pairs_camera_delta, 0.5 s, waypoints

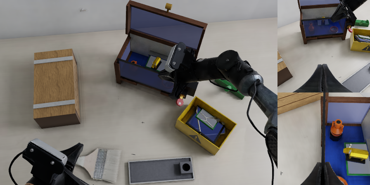R 72 -52 926, -70 6 71, 36 -83 42, 4. L -134 125 687, 42 -48 77, 87 45 -20, 0. Camera 950, 0 -45 -89

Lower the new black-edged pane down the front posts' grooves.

R: position x=-3 y=+5 z=+5 rotation rx=-0.2 ry=+0.3 rz=+0.0 grip=-4 | L: position x=+0 y=+0 z=+0
